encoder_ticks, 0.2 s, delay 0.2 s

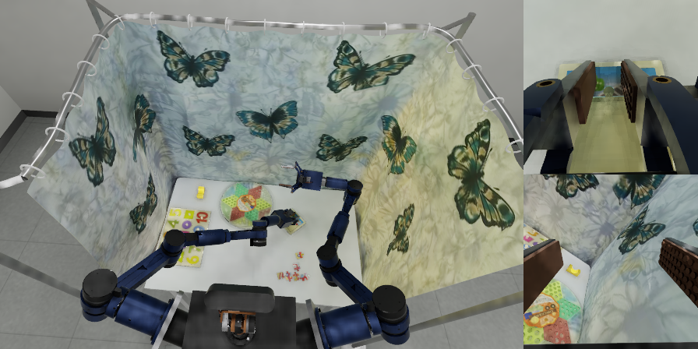R joints 159 -114 -57 24 108 -143, 586 -105 325, 11 99 -1, 75 -7 66, 75. L joints 15 113 -33 -47 26 -49, 540 -202 30, 48 -54 -69, -75 -66 -1, 21. Camera -146 -44 1390, 57 2 -82, 6 -100 2
3857,750,1396,2321,3277,423,75,2217,3329,1667,1515,2341,1494,21

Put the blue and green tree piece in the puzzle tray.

3856,746,1394,2320,3277,424,75,2218,3335,1676,1510,2339,1500,18
